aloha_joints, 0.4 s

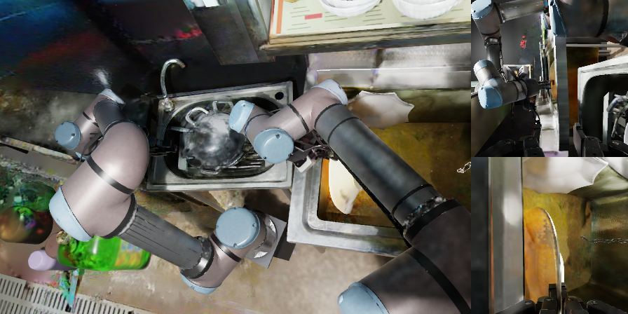R joints 147 -64 78 -71 -119 -131, 283 137 220, 14 -66 -74, 24 -70 67, 6. L joints 162 -66 95 -35 -130 89, 138 604 256, 39 -92 -7, 0 8 -100, 40. Camera -1 3 1137, 18 39 -90, 42 -86 -29
[2.828, -1.152, 1.656, -0.611, -2.273, 1.546, 0.46, 2.564, -1.123, 1.356, -1.240, -2.081, -2.291, 0.07]

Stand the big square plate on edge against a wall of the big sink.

[2.828, -1.152, 1.656, -0.610, -2.273, 1.546, 0.46, 2.575, -1.112, 1.310, -1.199, -2.077, -2.281, 0.29]
